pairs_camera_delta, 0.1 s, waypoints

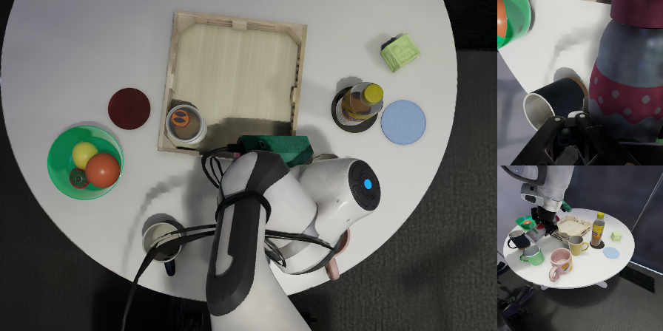R -25 73 947, -53 13 84, 85 0 53, 58. Camera 1078, 1 -5 -100

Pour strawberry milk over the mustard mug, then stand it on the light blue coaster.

position x=+70 y=+18 z=-30 rotation rx=-11.4 ry=-8.3 rz=+5.5 grip=-40
